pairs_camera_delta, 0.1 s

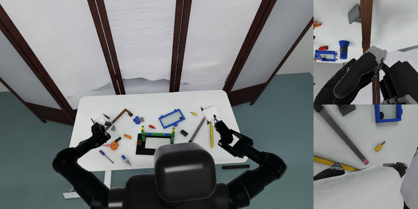R 309 73 1196, -11 27 96, -32 -92 23, 95, tips -18 113 192, -9 206 181, -25 143 149, -46 148 144, -68 151 138. L -309 107 1253, 59 -6 80, -65 -62 43, 33, tips 44 115 189, 44 187 194, 49 130 148, 69 134 140, 89 138 129. Camera 1182, -1 -57 -82

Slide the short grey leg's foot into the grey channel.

R: position x=+0 y=+0 z=+0 grip=+1 thumb thumb_x=+0 thumb_y=+0 thumb_z=+0 | L: position x=+6 y=+2 z=+12 rotation rx=+0.1 ry=-0.1 rz=-0.1 grip=-2 thumb thumb_x=+0 thumb_y=+1 thumb_z=+0 index index_x=+0 index_y=+0 index_z=+0
